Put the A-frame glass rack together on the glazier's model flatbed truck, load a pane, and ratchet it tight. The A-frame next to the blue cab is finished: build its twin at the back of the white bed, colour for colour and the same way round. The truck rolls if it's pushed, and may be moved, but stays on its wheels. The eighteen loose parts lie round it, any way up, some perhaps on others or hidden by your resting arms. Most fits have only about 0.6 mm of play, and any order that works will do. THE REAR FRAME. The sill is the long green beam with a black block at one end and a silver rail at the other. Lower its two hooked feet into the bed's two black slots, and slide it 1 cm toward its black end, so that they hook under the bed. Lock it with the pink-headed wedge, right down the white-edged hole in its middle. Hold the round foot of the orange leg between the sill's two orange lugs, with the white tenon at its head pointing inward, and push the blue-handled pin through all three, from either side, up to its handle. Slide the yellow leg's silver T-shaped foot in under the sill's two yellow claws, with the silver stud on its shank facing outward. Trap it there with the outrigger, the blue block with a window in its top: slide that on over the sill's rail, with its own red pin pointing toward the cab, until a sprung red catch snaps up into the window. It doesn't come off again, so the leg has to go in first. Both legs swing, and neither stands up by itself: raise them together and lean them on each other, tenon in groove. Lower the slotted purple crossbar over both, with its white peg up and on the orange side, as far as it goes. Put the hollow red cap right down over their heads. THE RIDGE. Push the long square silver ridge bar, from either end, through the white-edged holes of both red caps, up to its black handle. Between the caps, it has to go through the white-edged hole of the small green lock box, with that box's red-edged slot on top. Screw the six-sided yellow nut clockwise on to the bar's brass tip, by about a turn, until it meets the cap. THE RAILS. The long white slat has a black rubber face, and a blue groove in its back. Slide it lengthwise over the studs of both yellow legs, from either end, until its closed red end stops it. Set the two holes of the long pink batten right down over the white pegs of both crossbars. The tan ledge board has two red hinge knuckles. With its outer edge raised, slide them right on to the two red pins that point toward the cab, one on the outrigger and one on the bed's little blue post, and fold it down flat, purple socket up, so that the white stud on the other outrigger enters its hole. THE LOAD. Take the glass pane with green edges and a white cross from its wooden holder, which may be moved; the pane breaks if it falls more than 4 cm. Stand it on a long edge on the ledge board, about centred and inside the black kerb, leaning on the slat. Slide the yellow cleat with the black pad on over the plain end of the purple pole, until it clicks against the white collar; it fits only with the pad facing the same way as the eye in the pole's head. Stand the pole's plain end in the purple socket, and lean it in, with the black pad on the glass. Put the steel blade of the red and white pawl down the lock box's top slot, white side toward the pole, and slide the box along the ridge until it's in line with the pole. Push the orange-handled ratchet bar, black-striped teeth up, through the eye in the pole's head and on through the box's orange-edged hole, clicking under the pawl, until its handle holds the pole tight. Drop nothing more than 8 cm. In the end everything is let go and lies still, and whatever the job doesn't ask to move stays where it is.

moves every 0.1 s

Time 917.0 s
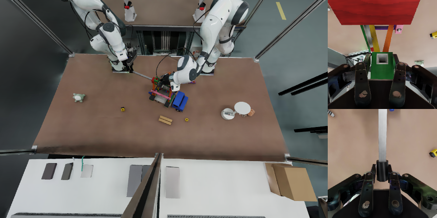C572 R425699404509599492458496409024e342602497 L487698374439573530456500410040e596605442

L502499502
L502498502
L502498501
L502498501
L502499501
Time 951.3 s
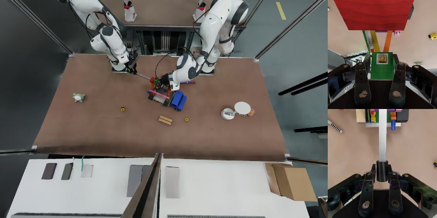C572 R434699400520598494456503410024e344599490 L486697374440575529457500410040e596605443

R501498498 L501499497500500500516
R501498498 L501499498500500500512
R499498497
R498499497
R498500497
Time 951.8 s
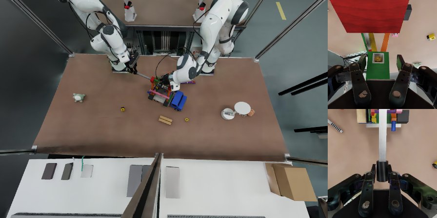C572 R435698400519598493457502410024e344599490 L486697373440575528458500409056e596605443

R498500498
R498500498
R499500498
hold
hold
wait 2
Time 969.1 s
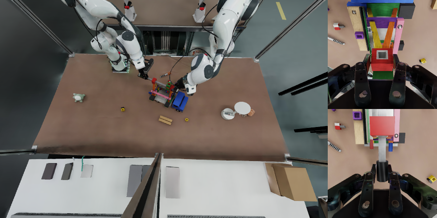C572 R459698387514599492456499410024e367595469 L518695360455587521457500410041e607600444

R505498498500498493490 L499500498
R502498500500498493490 L501500497
R499499501500498494490 L502500496
R498499501500498494490 L503500496
R498499502500499494490 L503500496
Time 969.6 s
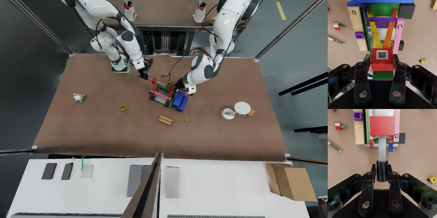C572 R459698387514599492456499410024e367595469 L518695360455587521457500410041e607600444

R498499502500499494490 L503500496
R498499502500499494490 L503500496
R498498502500499495490 L503500496
R498498502500499495490 L503500496
R498498502500499495490 L503500496
R498498502500499495490 L503500496
R498498502500499495490 L503500496
R498498502500499495490 L503500496
R498498502500499495490 L503500496
R498498502500499495490 L503500496
R498498502500499495490 L503500496
R498498502500499495490 L503500496
R498498502500499495490 L503500496
R498498502500499495490 L503500496
R498498502500499495490 L503500496
R498498502500499495490 L503500496
R498498502500499495490 L503500496
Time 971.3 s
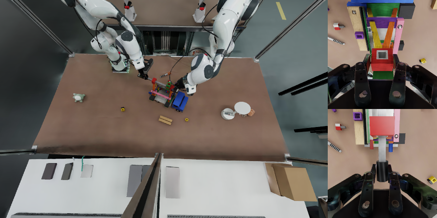C572 R459698387515599492456499410024e367595469 L518695360455587521457500410041e607600444

R498498502500499495490 L503500496499499500517
R498498502500499495490 L503500496499499500517
R498498502500499495490 L500500497499500500517
R498498502500499495490 L497500499500500500514
R498498502500499495490 L495500505
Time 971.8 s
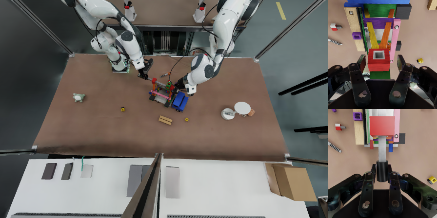C572 R459699387515599492456499410024e367595469 L518695358455587519458498409058e607600444

R498498502500499495490 L493500507
R498498502500499495490 L492500507
R497498502500499495490 L491500508
R497498502501499495490 L490500508502502500500
R497498502501499495490 L491500507
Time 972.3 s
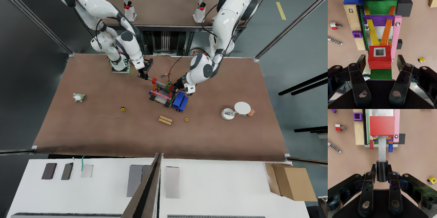C572 R460699387515598492456499410024e367595469 L516695359455587519457498410058e607600444

R497498502501499495490 L493500506
R497498502500498495490 L494500504
R497498502500498495490 L495500503
R497498502500499496490 L495500503
R496498502501499496490 L495500503
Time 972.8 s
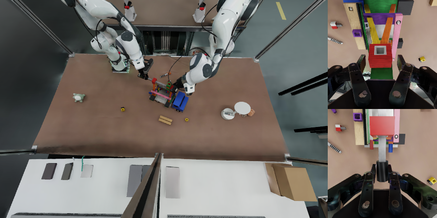C572 R460699386516598491456499410024e367595469 L515695360454587520457498410058e607600444

R496498503501499496490 L496500503
R496498503501499496490 L497500502
R496498503501499496490
R496498503501499496490
R496498503501499496490
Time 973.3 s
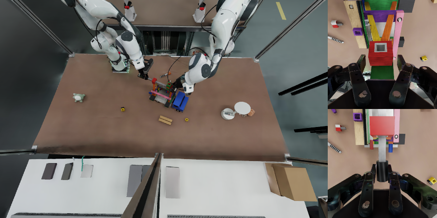C572 R460699386516598491456499410024e367595469 L514695361455587521456499410058e606601444

R496498503501499496490
R496498503501499496490 L502500499
R496498503501499496490 L502499499
R496498503500499496490
R496497503500499497490
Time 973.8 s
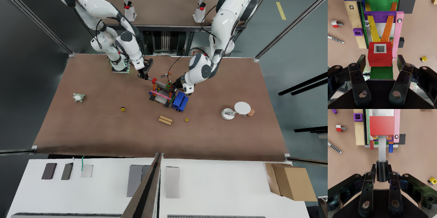C572 R460699386517598492456500410024e367595469 L514695360455587521456499410058e606601444

R496497503500499497490
R496497503500499497490
R496497503500499497490
R496497503500499497490
R496497503500499497490 L501500500
R496497503500499497490
R496497503500499497490
R496497503500499497490 L501500500500500500460
R496497503500499497490 L501500500500500500460
R496497503500499497490 L501500500500500500460
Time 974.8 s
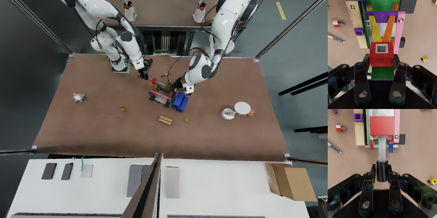C572 R460699386517598492457500410024e366595470 L515695361455587522456500410042e606601444

R496497503500499497490 L500500498499499500460
R496497503501499497490 L499500497498499500460
R496497503 L499500497498499500460
R496497503 L499500497498499500460
R497497503 L499500497
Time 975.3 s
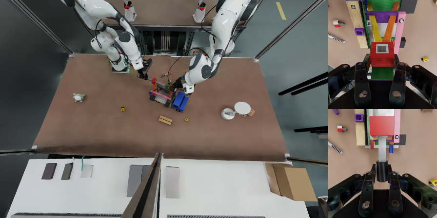C572 R459699387519598492457501410024e366595470 L515695361455587522456500410041e606601443

R498497503 L499500497
R499497502 L499500497
R500497502 L499500497
R501497501 L499500497
R502498501 L499500497
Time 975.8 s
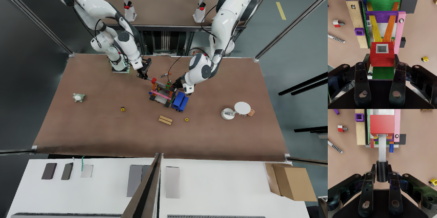C572 R459698387520598492457501410024e365595471 L515695361455587522456500410041e606601443

R501499501 L499500497
L499500497
L499500497
L499500497
L499500497
L499500497
L499500497
L499500497
L499500497
L499500497
L499500497
L499500497
L499500497
L499500497
L499500497
L500500497
L499500497
L499500497
L499500497
L500500497
L500500497
L499500497
L499500497
L499500497
R501501499501500498490 L500500497
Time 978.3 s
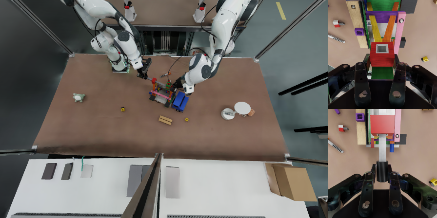C572 R459698387520598493457502410024e364595471 L515695361455587522456500410041e606601444

R501501499503500497490 L499500497
R501501499502500498490 L499500497
R501501498 L499500497
R502501499499501501490 L500500497
R503501499497501502490 L500500497
R502501498496501503490 L500500497
R503501497494500504490 L500500497
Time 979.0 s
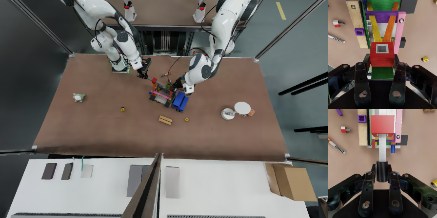C572 R459698387521598494458504410024e364595471 L515695361455587522456500410041e606601444

R503501497494500504490 L500500497
R504501497495500503490 L499500497
R504502497497500501490 L499500497
R504502496499500500490 L499500497
R504503495501501499490 L500500497
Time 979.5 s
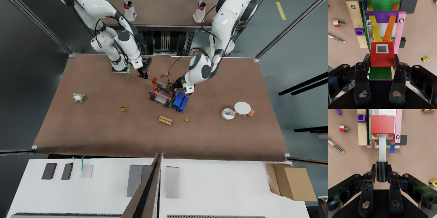C572 R459698388520598493458502409024e364595471 L515695361455587522456500410041e606601444

R504503495503501498490 L500500497
R505503495503501498490 L499500497
R505503495 L499500497
R506503495499501501490 L500500497
R506502494497501503490 L499500497
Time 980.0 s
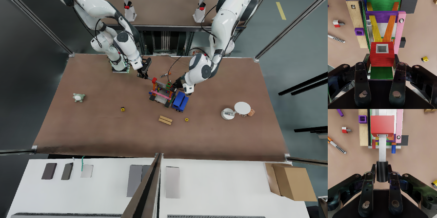C572 R460698388522597495458505410024e364595471 L515695361455587522456500410041e606601444

R507502494495501504490 L500500497
R507502493494500505490 L500500497
R507503493494500504490 L499500497
R508503493495500503490 L499500497
R508503493497500501490 L500500497
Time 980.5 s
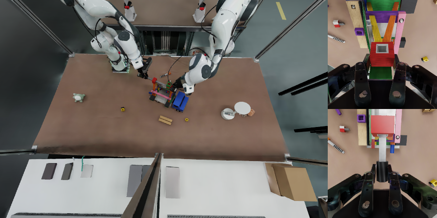C572 R460697388520598493458502409024e365595471 L515695361455587522456500410041e606601444

R509504493499500499490 L499500497
R510504493501501498490 L499500497
R510504493503501497490 L499500497
R510503492501501499490 L500500497
R510503491498500501490 L499500497
